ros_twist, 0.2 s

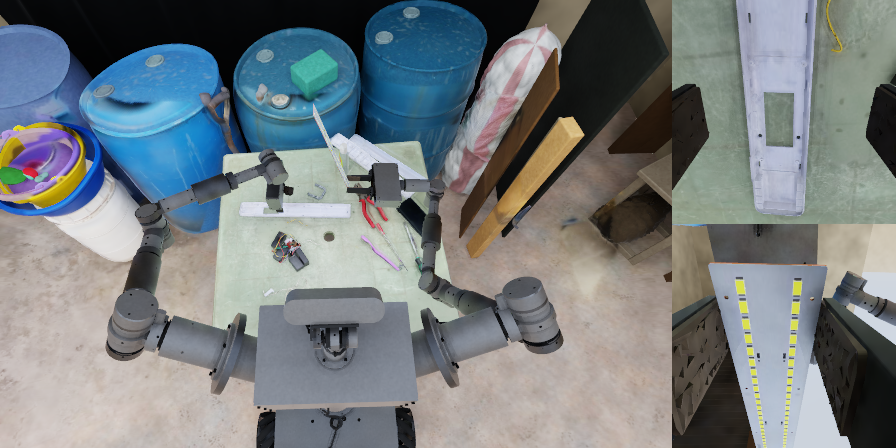R 535 -67 255, 0 100 8, -100 0 -1, 38. L 567 183 107, 9 -1 -100, -99 5 -9, 71. Camera -173 1 1326, 46 -1 -89, -3 -100 0

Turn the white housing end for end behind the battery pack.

right_twist: {linear: {x: 0.000, y: 0.000, z: 0.000}, angular: {x: 0.00, y: 0.00, z: 0.00}}
right_gripper: {position: 0.030}
left_twist: {linear: {x: -0.040, y: 0.185, z: 0.139}, angular: {x: 0.04, y: -0.26, z: -0.02}}
left_gripper: {position: 0.071}
